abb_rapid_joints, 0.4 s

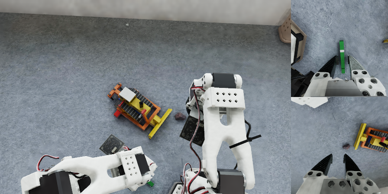R joints -1 -18 15 90 68, 168 -111 110, 5 -1 -100, 43 90 1, 16. L joints 66 -19 60 50 36, 52 -5 14, 0 0 -100, 82 -58 0, 19. Camera -2 0 553, 41 -1 -91, 3 -100 3
T_ROB_R: MoveAbsJ [-0.6,-18.0,14.5,90.5,68.2], vmax, fine, tool0;
T_ROB_R: g_MoveTo 16.2;
T_ROB_L: MoveAbsJ [66.0,-19.5,60.1,49.7,36.1], vmax, fine, tool0;
T_ROB_L: g_MoveTo 18.7;

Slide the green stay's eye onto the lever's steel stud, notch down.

T_ROB_R: g_MoveTo 17.0;
T_ROB_L: MoveAbsJ [65.3,-17.8,58.8,48.6,34.7], vmax, fine, tool0;
T_ROB_L: g_MoveTo 0.0;
